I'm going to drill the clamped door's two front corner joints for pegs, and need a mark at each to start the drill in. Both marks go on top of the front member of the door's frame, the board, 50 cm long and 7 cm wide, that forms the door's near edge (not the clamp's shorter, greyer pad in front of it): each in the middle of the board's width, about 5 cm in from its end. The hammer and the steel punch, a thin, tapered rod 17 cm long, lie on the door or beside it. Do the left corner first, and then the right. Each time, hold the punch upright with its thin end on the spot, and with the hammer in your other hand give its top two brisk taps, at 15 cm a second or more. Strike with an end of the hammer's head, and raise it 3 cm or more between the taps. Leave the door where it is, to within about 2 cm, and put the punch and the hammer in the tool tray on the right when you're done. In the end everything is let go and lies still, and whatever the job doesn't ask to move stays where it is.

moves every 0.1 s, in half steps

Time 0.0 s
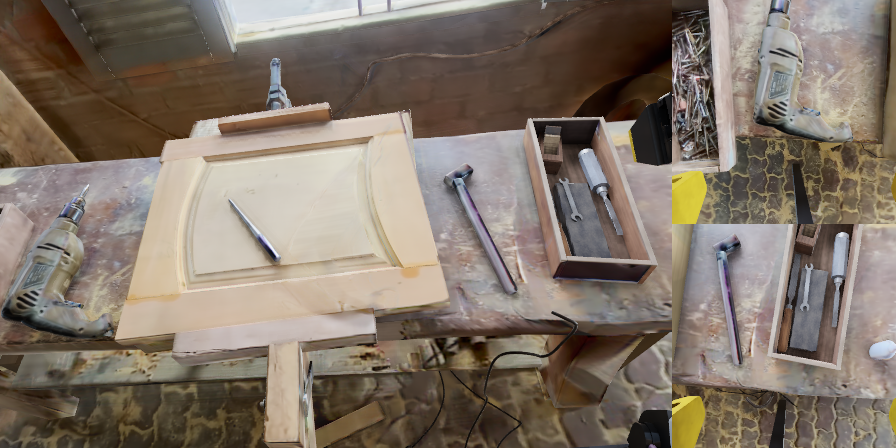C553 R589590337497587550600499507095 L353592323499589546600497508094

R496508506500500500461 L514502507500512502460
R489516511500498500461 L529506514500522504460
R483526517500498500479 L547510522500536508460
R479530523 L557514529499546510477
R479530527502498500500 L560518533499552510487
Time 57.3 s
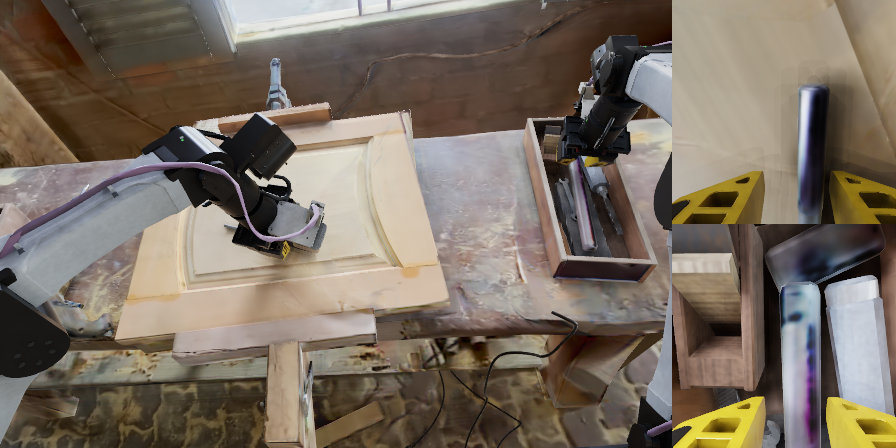C553 R602657396505597523597501477031 L467642350524595520468527409033

R495520474488500501500 L495508486496504506500
R495520474488500501500 L495508486496506506500
R495520476488500501500 L495508486496506506500
R497514480492500502500 L495508486496506506500
R499508488 L495508486496506506500
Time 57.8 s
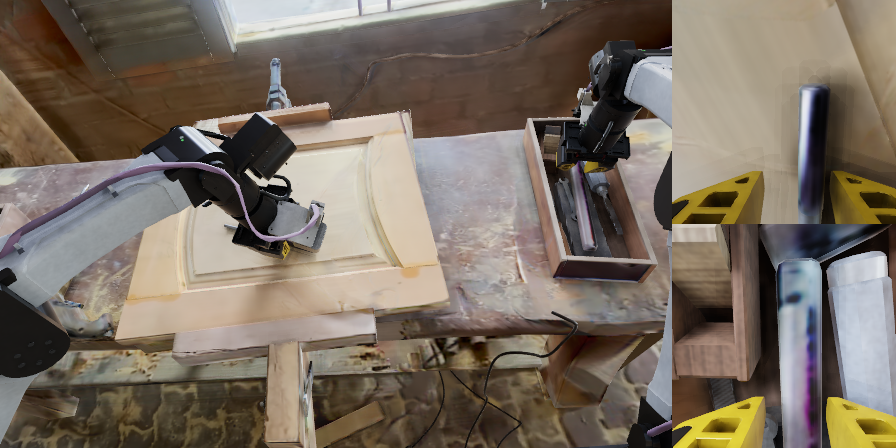C553 R601659394504598519597500477031 L467642350524595520469527409033

R498486492 L493492486498504504500
R498456496 L491478484
R496426496 L487458481500504500500
R496400500 L485438481502504498500
R478392495508492500500 L483424487506502494500
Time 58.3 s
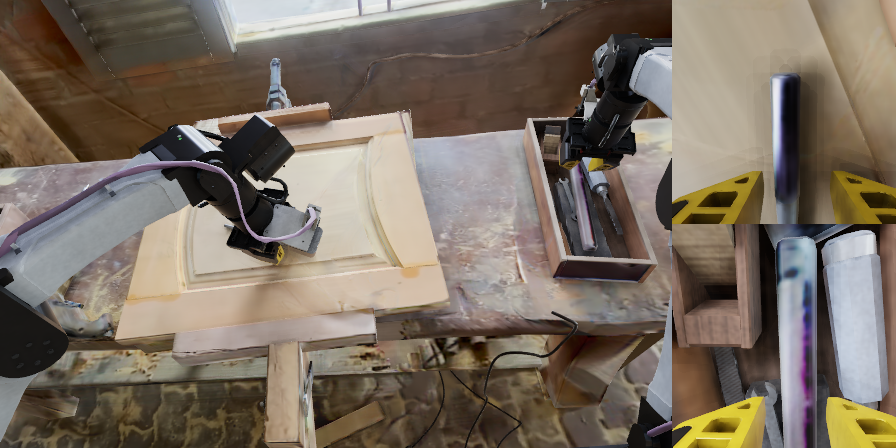C553 R601655391504599516597500477031 L465642348522596517468523408033

R461400488506486500500 L482410495511498491500
R439424477502480502500 L480404503515494487500
R421444478500474502500 L475404511515492487500
R411456479502470502500 L471412517515488487500
R411466477502470504500 L469420520515488487500
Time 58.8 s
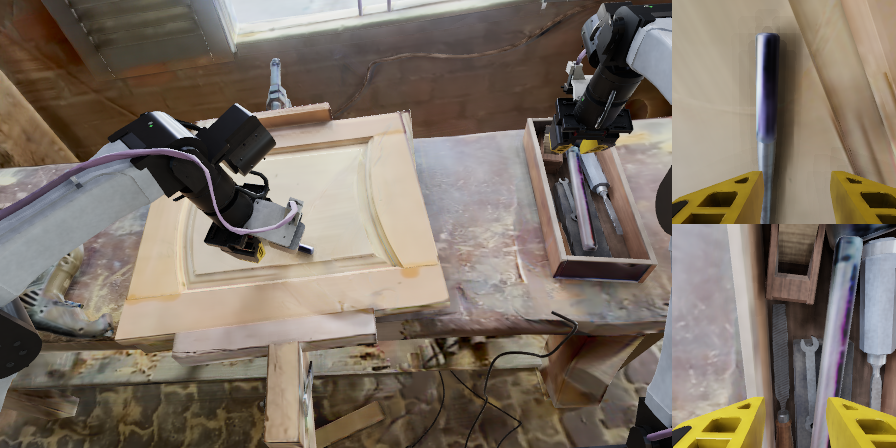C553 R590640388502598519600500490031 L458636344519597514471519406033

R411474473500470506500 L465428518515486489500
R413476475502470506500 L467428516515486487500
R411480475502470506500 L469426518517486487500
R409482475504470506500 L469426520517486487500
R407482477504470506500 L469428524519486485500
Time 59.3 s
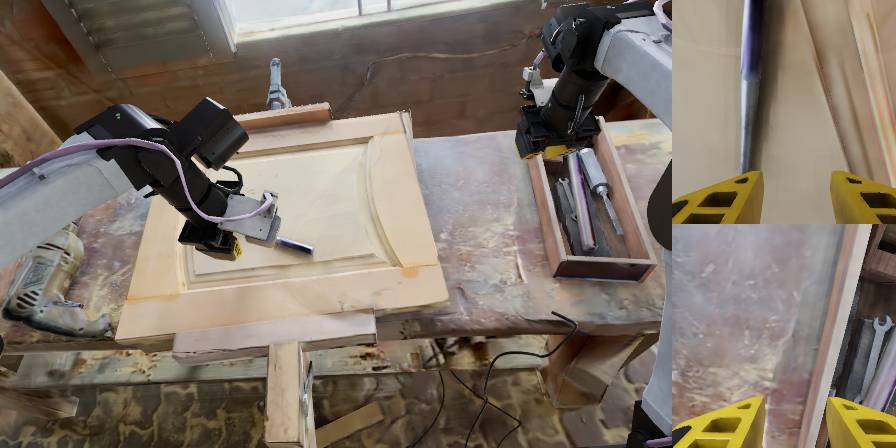C553 R573636382497598517600501510031 L450632343516598513479516404033

R407482481506470506500 L467432522519486487500
R409482483506470506500 L467434522519488487500
R409484481506470508500 L471430525519488487500
R409484481508470508500 L471432525521488487500
R409486479508470508500 L469434522519486487500
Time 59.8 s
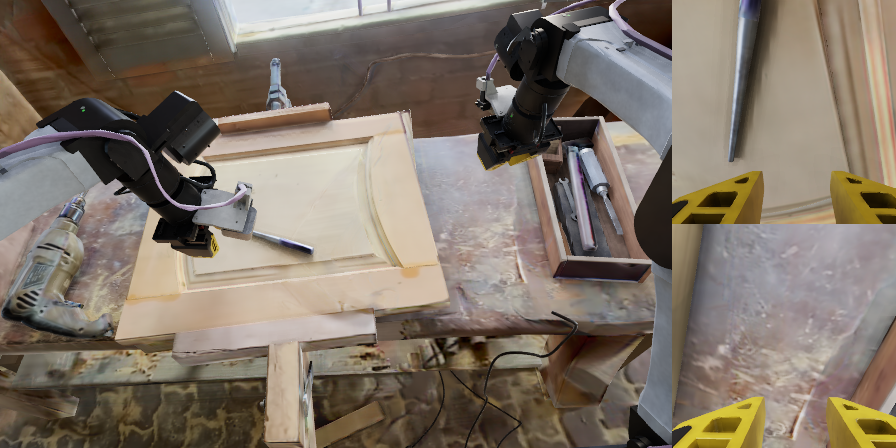C553 R556635376492598517596503529031 L441630343515598513487515402033

R407484479508470508500 L465436520519486487500
R407484481508470508500 L467434522521486487500
R407484479510472509500 L465436522521486487500
R409486479510472509500 L467436522521488487500
R407482477509472511500 L467438522521488487500
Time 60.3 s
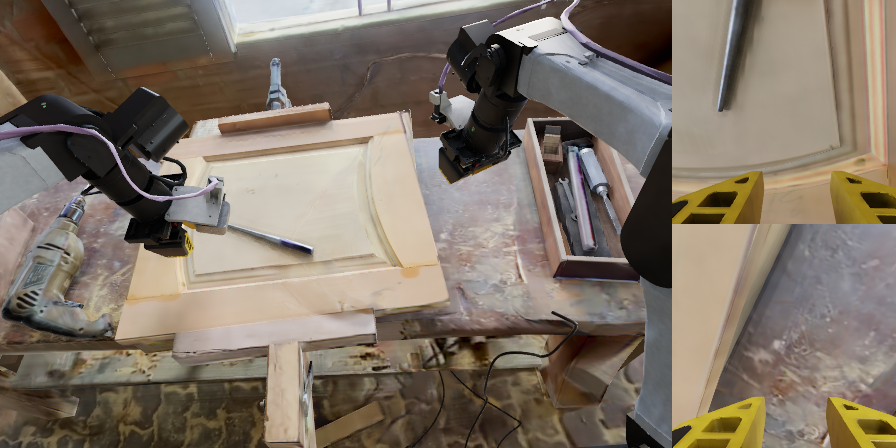C553 R539633371487598517588504547031 L432627342513598513496514401033

R407480479509470511500 L467440522521488487500
R407480477509470511500 L467440522523488487500
R407478477509470511500 L467440522523486489500
R405476479511470513500 L467440522523486489500
R405472479511470513500 L465442522523486489500
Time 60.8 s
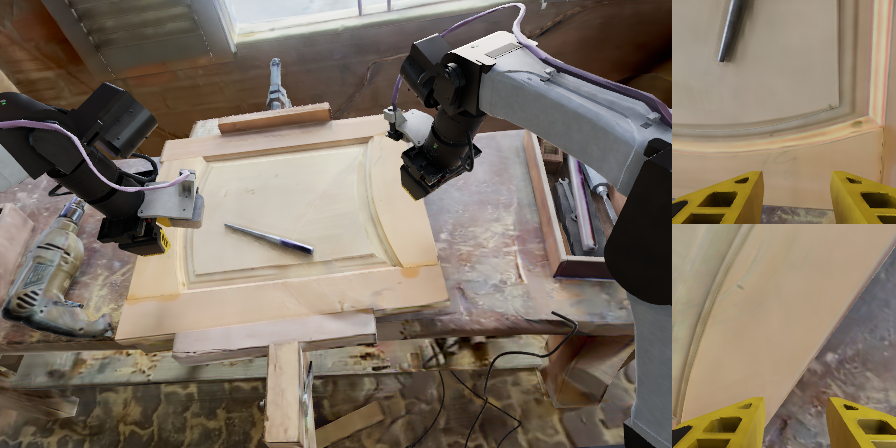C553 R523632364481597516578505563031 L423624342513598514504514401033

R403468483513470515500 L463444520521486489500
R401466483515470515500 L461444520523488489500
R401472481513470515500 L463444520523488489500
R401478479511470515500 L463444518522488491500
R401478479511472515500 L465444520522488491500
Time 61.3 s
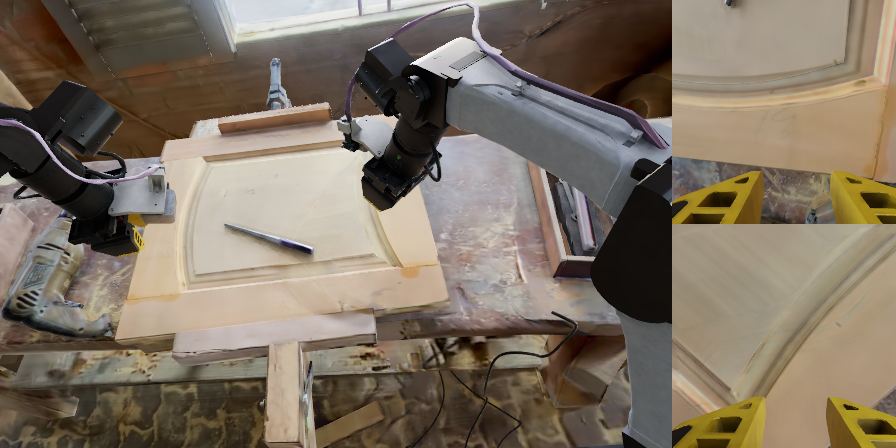C553 R506627357473595518564504577031 L414622341512598516513514402034

R399484479511472515500 L463446520522486491500
R399492479509470513500 L459448518520486491500
R397498479509470513500 L459450516520486491500
R403502481507472512500 L461450516522488491500
R413502481507474510500 L469452514522490493500
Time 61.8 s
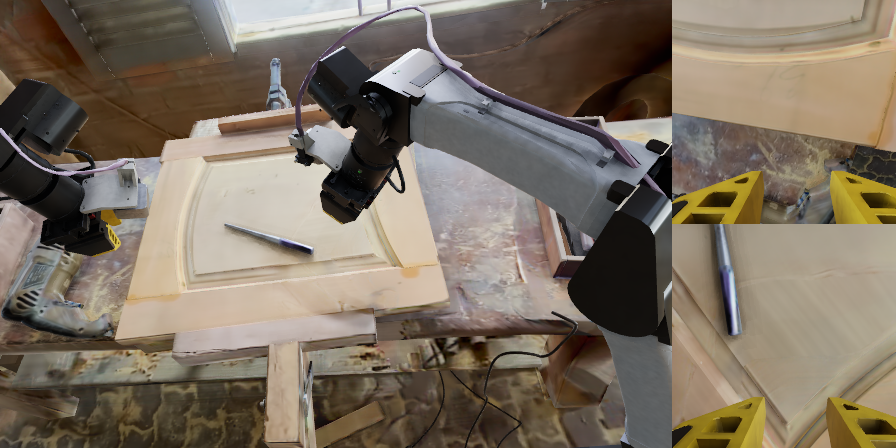C553 R490624351465592518549502587031 L405620340511598518523515404034

R423500486507478510500 L477452517522492493500
R442500495505486510500 L489454519522496493500
R450502497504488508500 L489456519520496493500
R454504500504490508500 L487458519520496493500
R452504499504488508500 L487456517520496493500
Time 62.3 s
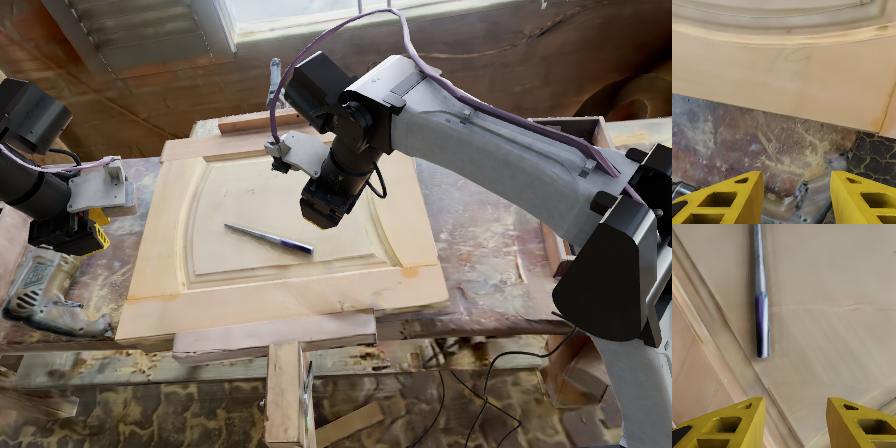C553 R484623348462591518542500591031 L402619340511598519526515405034

R454508496502488508500 L489456517520496493500
R454506498502490508500 L493456516522498493500
R456506498502490508500 L493458516520498495500
R456506498504490508500 L491458518520498495500
R456506496502490508500 L491456520522496493500
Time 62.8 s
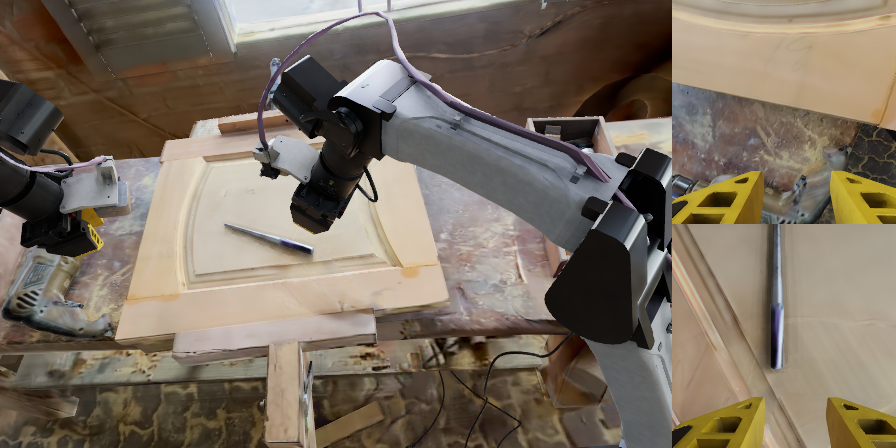C553 R480622346460590517538499593031 L400619340511598519528515405034

R460508500502492508500 L493456520522498493500
R466508502502494506500 L499458518522498495500
R472510505500496506500 L503458520522500495500
R474510507500496506500 L503460522520500495500
R474510507500496506500 L503460522520500495500
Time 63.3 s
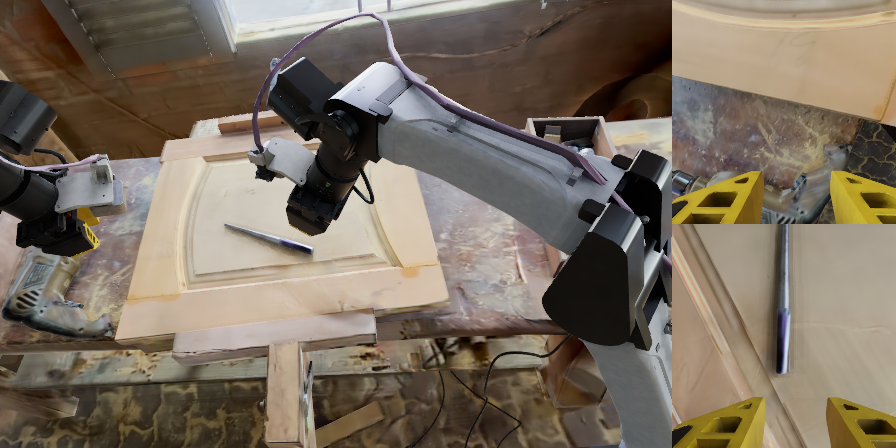C553 R479622346459589517536499593031 L399618340511597520529516406034

R474508507500496506500 L503462520520500495500
R478508505 L503468518516500497500
R484504501 L501478516512500499500
R490498499 L499490512506500500500
R496496500 L500498506
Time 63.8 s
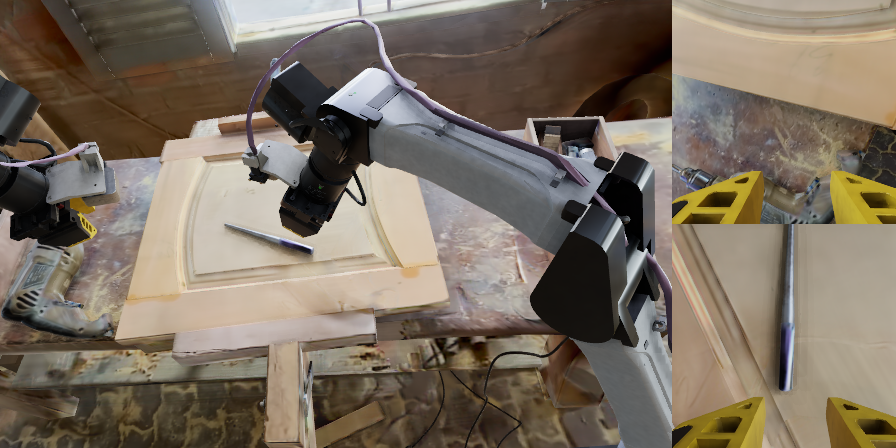C553 R475623346457589516535500594031 L400613342513595528530523407034

hold
hold
hold
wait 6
R496510498500504496500
R488520497498504494500
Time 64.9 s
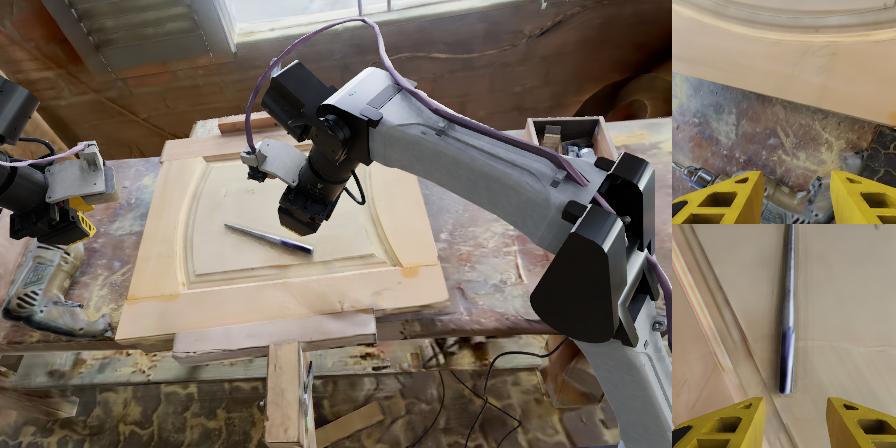C553 R475623346456588516534500594031 L400613342513595529530524408034

R482528499498506492500
R478534501498510492500
R478540505497510490500
R477542511497510488500
R475546517497508488500
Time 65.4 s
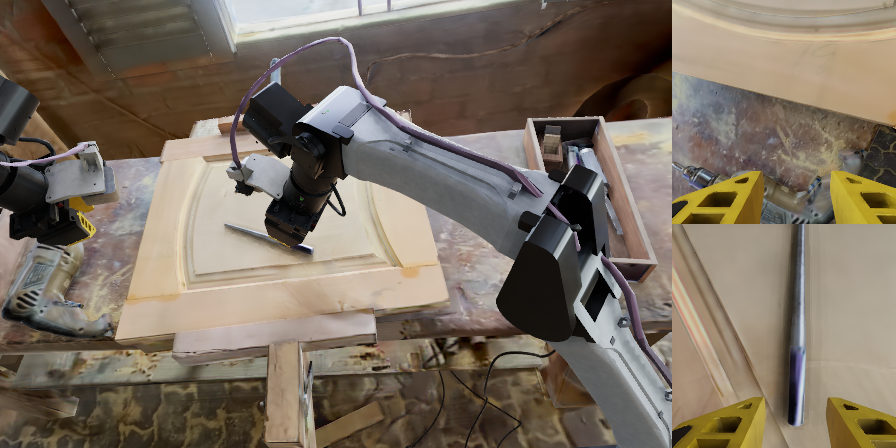C553 R469630347459590516535500594031 L399613342513595528530524408034

R483554513497506484500
R496542504497506486500
R502538500497506488500
R504532500497506490500
R500532504498506494500
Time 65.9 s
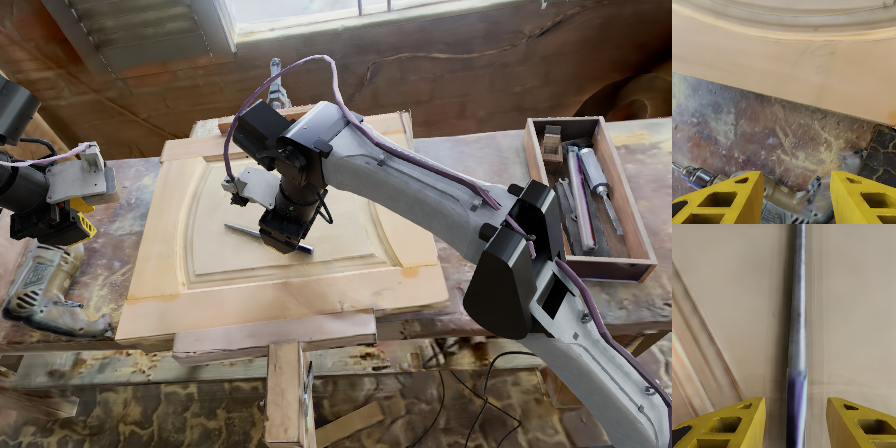C553 R466637348464592514536500593031 L399613342513595528530523407034

R500530504498506494500
R500528502500506494500
R498528504500504494500
R498534504500504494500
R498536504498504494500
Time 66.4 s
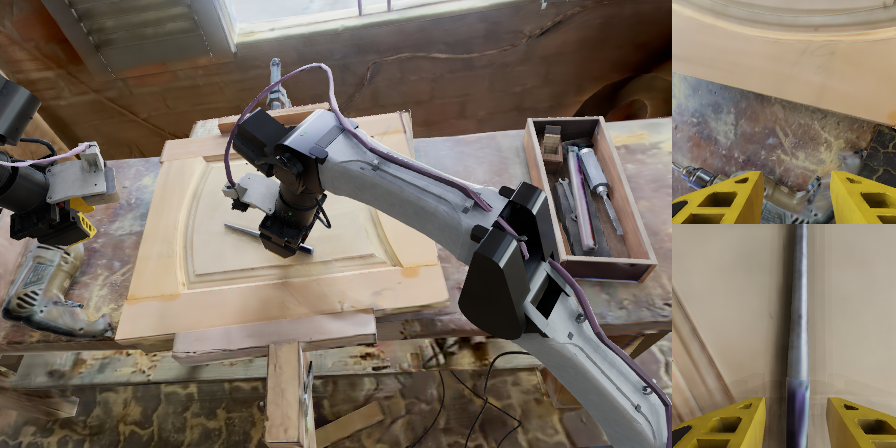C553 R466641348465593513536500593031 L399613342513595528530523407034

R498534504500504496500
R498536504500504496500
R500530502500504496500
R498514504
R500510502
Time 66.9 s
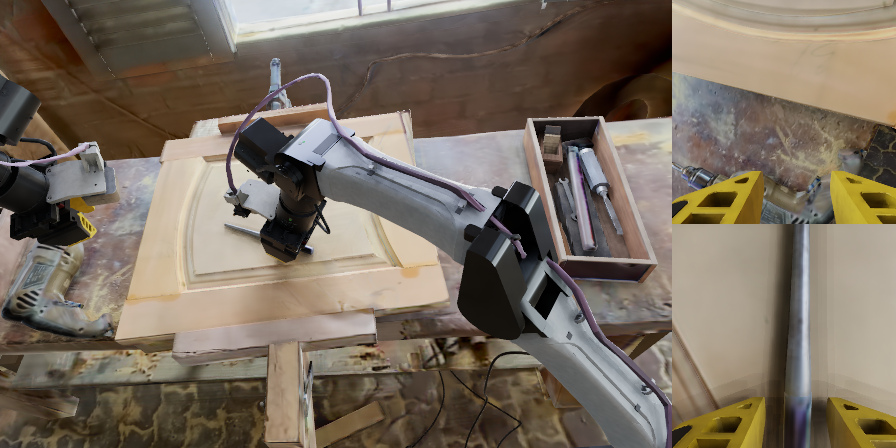C553 R465644349465593513536500593031 L399613342513595528530523407034

R502510500
R502510500500504496500
R504510500500504496500
R504510500500504496500
R502510498
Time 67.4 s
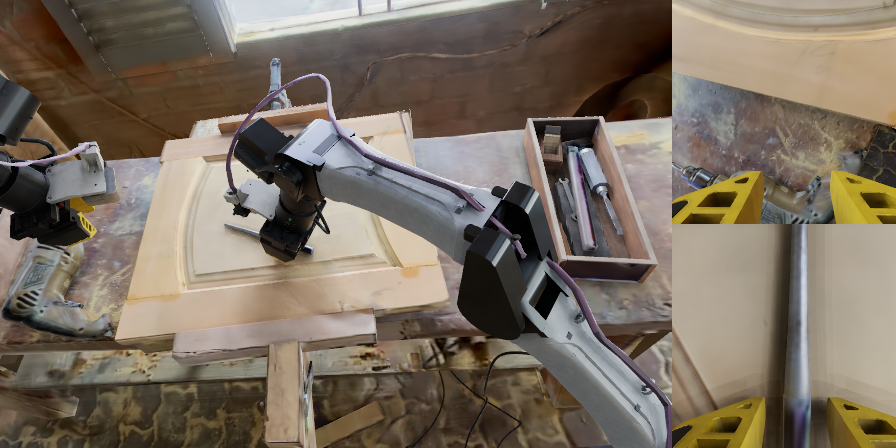C553 R465644349465593513537500593031 L399613342513595528530523407034

R502510498
R502510498498502496469
R502510498498500496469
R504510500498500496488
R504508500498500498489
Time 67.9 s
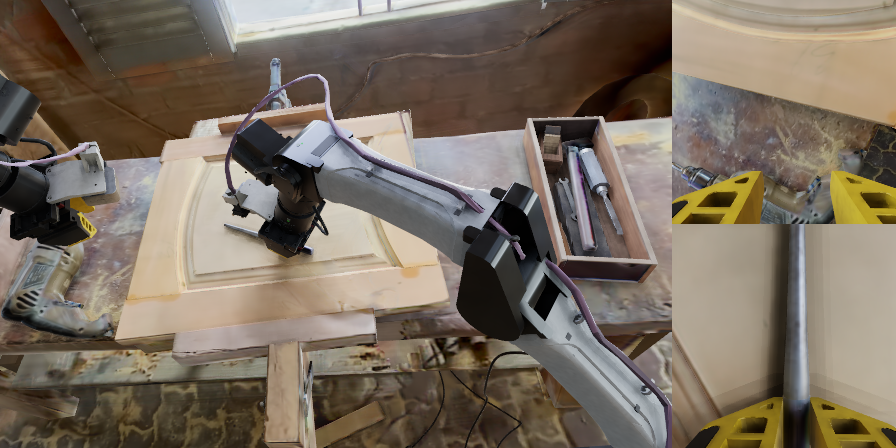C553 R465644349466593514537499593012 L399613342513595528530523407034

R504508500498500498489
R504510500
R504508500
R504508498
R504508500
R508488496
R510470495502500500490
R516442491504500504490
R521416489506500506490
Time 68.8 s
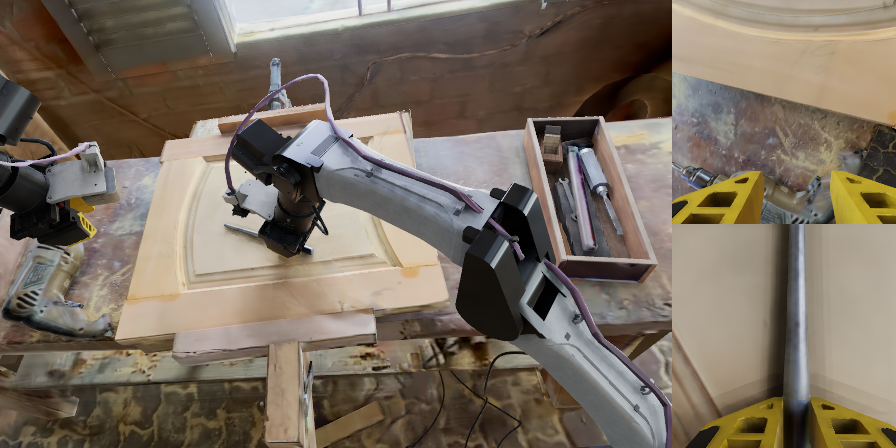C553 R466644348467593514537499593012 L399613342513595528530523407034

R529390485506500508490
R531364488509502513490
R544358500509506515490
R553354517513510517490
R566370534511516517490
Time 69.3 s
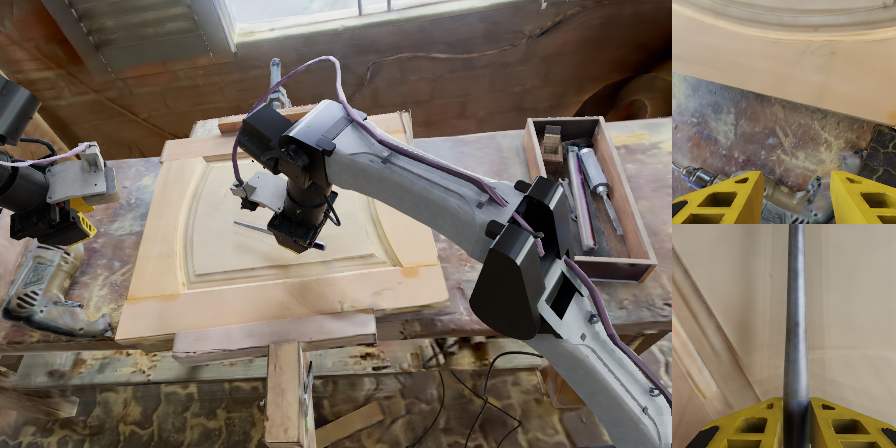C553 R473636346470595513539500592012 L399613342513595528530523407034

R580394542509520515490
R586420541505522510490
R582432538506522508490
R574430536507522510490
R572426536509520511490
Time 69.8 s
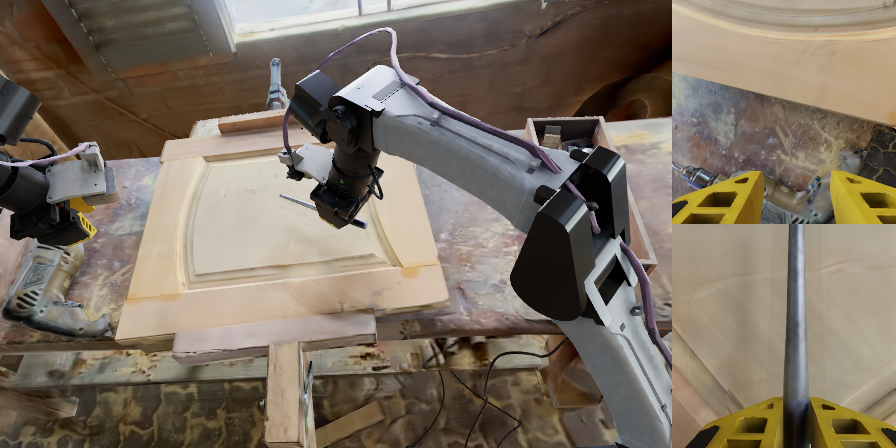C553 R490634354476596512552502585012 L399613342513595528530523407034

R574424534511522513490
R576422536513522513490
R578424532513522513490
R576424536515522513490
R576428532515522513490
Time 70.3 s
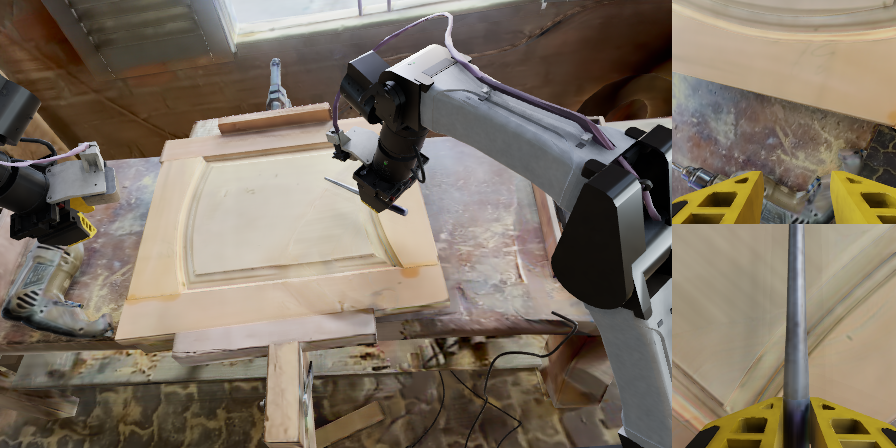C553 R507633359480597513564503577012 L399613342513595528530523407034

R576432532517522511490
R579432528517522511490
R579432528519524511490
R579434528519524511490
R579436526519524511490
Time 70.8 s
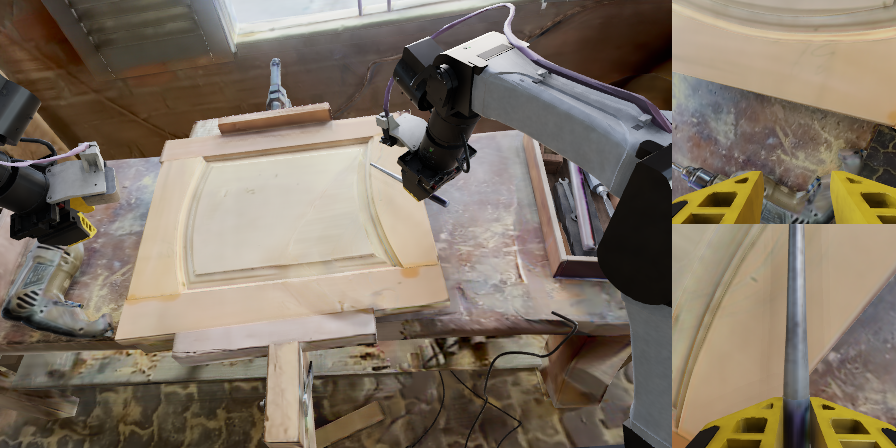C553 R525633363484598514575503566012 L400613342513595528530523407034

R579440524520524509490
R581442522520524509490
R581444520520524507490
R581444518522524507490
R581448516522524507490
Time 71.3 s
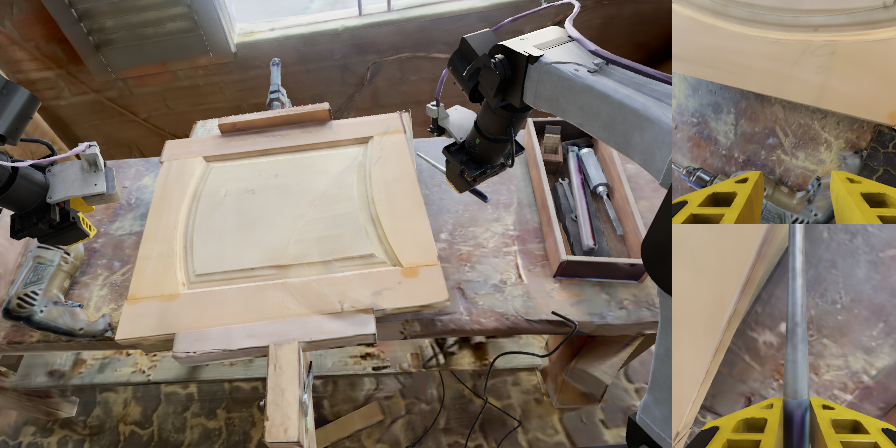C553 R542634365488598516585502553012 L400613342513595528530523407034

R581450514522524507490
R581450514522524505490
R581452512522524505490
R582454510522524503490
R582456506524524503490
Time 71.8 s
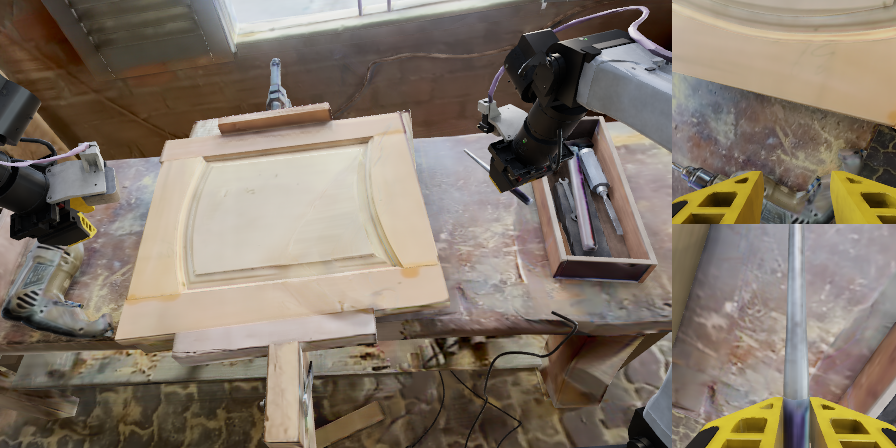C553 R559635365491598517592502538012 L400613342513595528530523407034

R582456506524524501490
R582456504524526501490
R582456504524526499490
R582460502524526499490
R582460500524526497490
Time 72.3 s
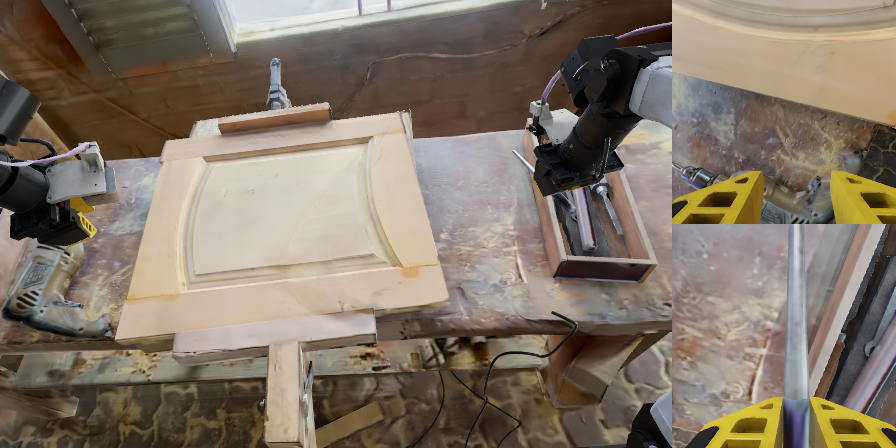C553 R576638363496598519598500522012 L400613342513595528530523407034

R584462498526526497490
R584462498526526497490
R584462496526526495490
R558456505526518495490
R550456507524516495490
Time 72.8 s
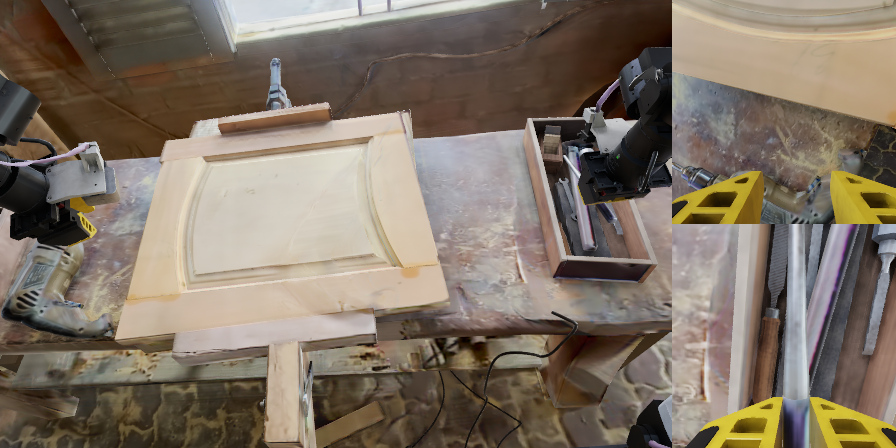C553 R592640359501598521600498505012 L400613342513595528530523407034

R548458506524516495490
R550460503524516495490
R540458504524514495490
R532460508524510495490
R523462511524508495490
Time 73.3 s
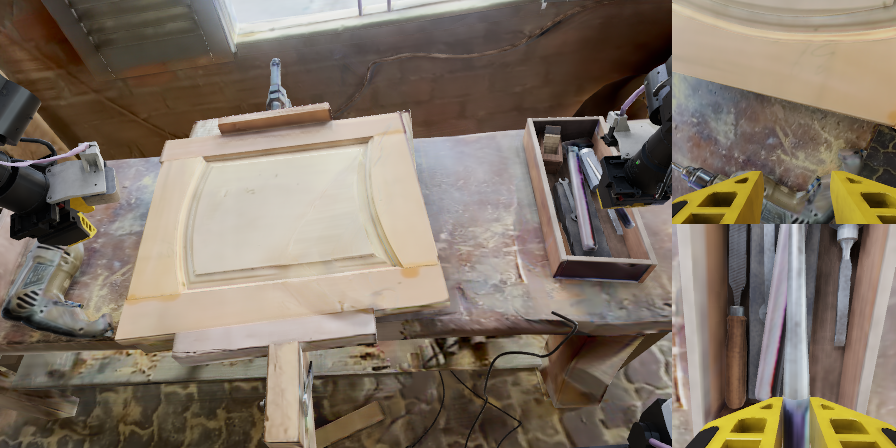C553 R599642357504597523600497498012 L400613342513595528530523407034

R524466509522508495490
R524466509522508495490
R523464511522506495490
R521462513522506495490
R521462513522506495490
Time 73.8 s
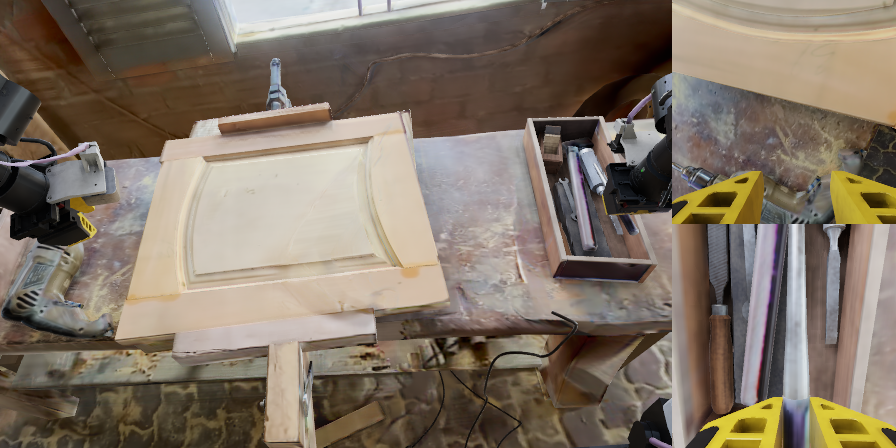C553 R602644356505597523600496494012 L400613342513595528530523407034

R519462513522506493490
R515460513522504495490
R511456515522502495490
R511450517522502495490
R509450516522502495490
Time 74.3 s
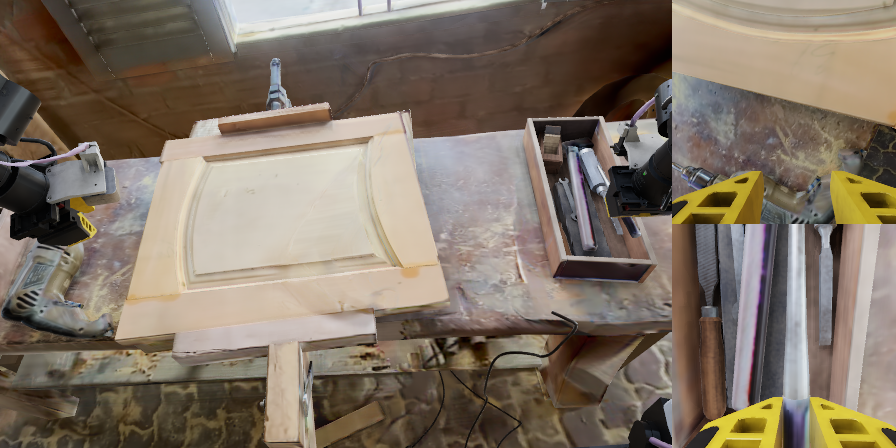C553 R603646356505597523600496493012 L400613342513595528530523407034

R507450514522502495490
R507450514522502495490
R507456512518502495490
R505470510512502497490
R504488506506500498490
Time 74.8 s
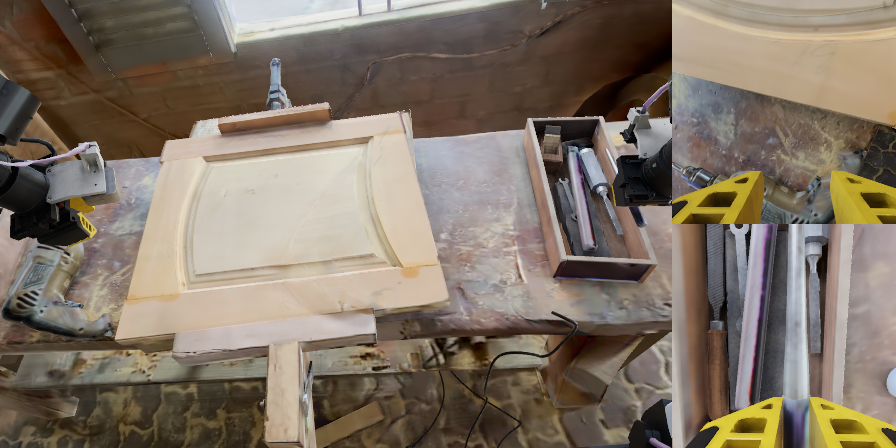C553 R604640358507595531600495492012 L400613342513595528530523407034

hold
hold
hold
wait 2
R502520496496500498490
R504540494490498495490
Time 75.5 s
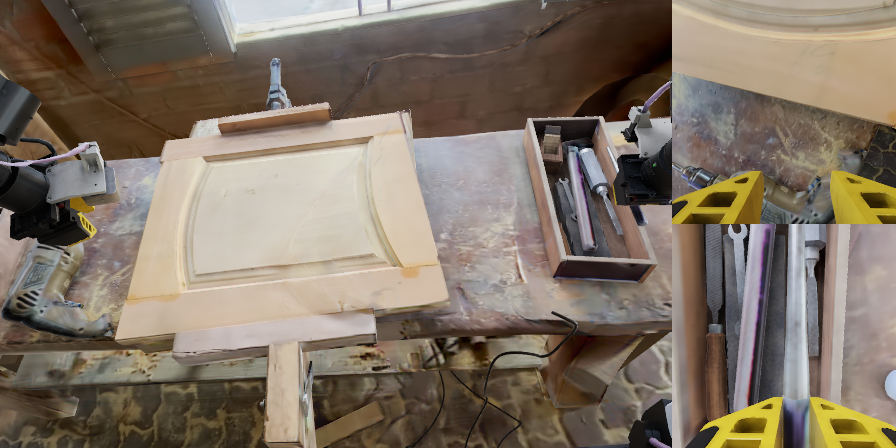C553 R604640358508594532599494492012 L400613342513595528530523407034

R506564492484498493490
R506576492480498493490
R506572494482496493490
R504566492484496495490
R502554496488496495490
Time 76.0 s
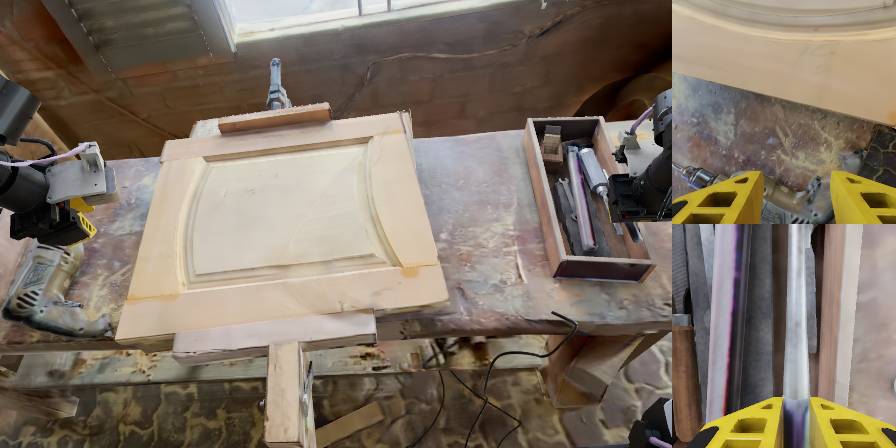C553 R606650357511596525599491491012 L400613342513595528530523407034

R500550498490496495490
R498548496488496495490
R496538494490496497490
R494534496490494497490
R492534494490494499490
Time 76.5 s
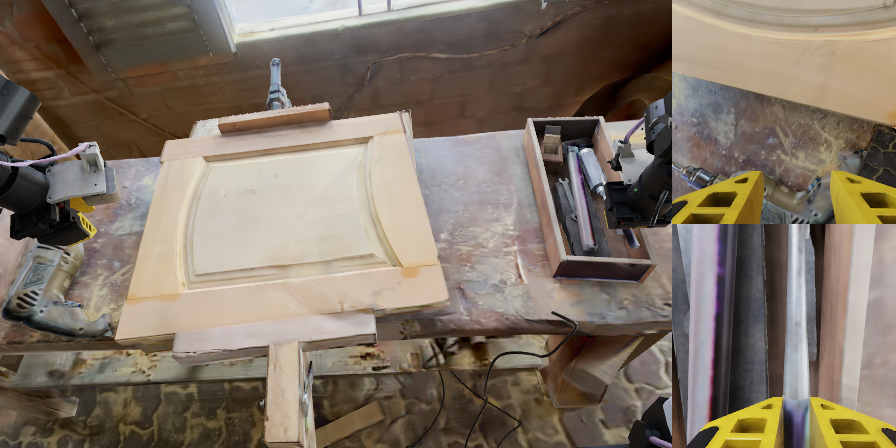C553 R607654357513596523599489491012 L400613342513595528530523407034

R492538494490494499490
R492542492490496499490
R492542492490496499490
R492534494490496499490
R492530492490496499490
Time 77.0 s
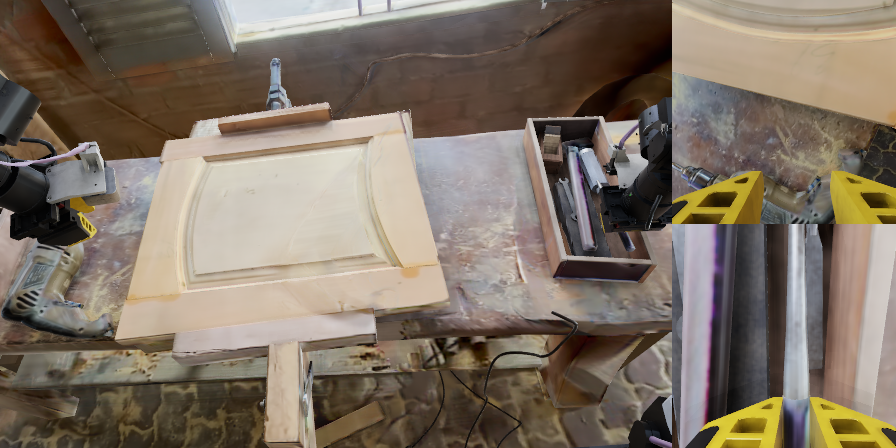C553 R606657357513597523599488492012 L400613342513595528530523407034

R495528490490496499490
R495526490490498499490
R495526490490498499490
R495526490490496499490
R497524488490498499490
R501518488492498500490
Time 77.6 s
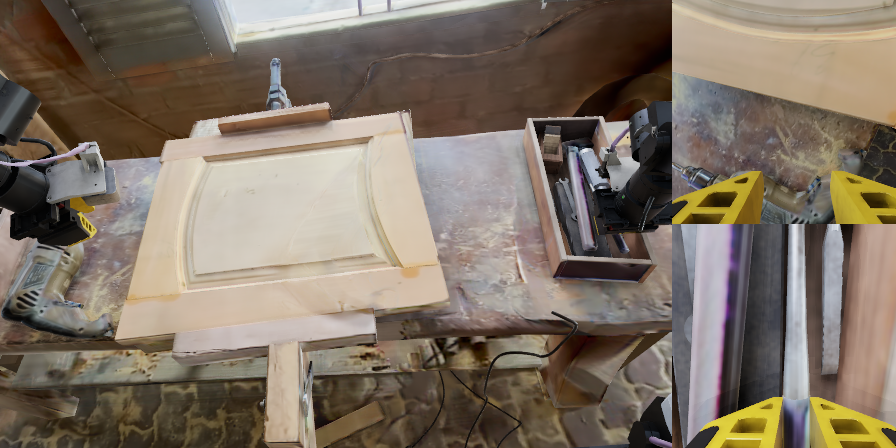C553 R605659357512597521599488494012 L400613342513595528530523407034

R503512488494500500490
R505506490
R505504490
R504502492
R504502492
R504502492
R504502492
R504502494
R504502494
R504502496
R500502496498500500514
R496502496498500500507
